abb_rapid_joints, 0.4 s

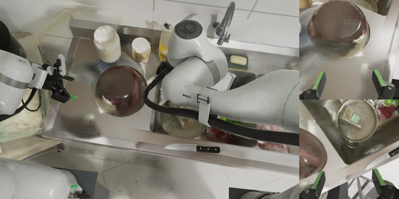R joints 46 2 -2 -126 0 128 75, 387 -21 511, 0 0 -100, -50 -86 1, 90. L joints -5 -9 21 -157 -51 133 125, 378 372 433, 14 -60 -79, -92 -36 12, 90. Camera -13 43 1343, 38 2 -92, 11 -99 2
T_ROB_R: MoveAbsJ [45.7,2.0,-2.4,-126.4,0.1,128.4,75.4], vmax, fine, tool0;
T_ROB_R: g_MoveTo 90.3;
T_ROB_L: MoveAbsJ [-4.5,-9.2,21.0,-157.2,-51.2,133.0,125.1], vmax, fine, tool0;
T_ROB_L: g_MoveTo 90.1;

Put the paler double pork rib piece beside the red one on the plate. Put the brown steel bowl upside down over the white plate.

Stop;
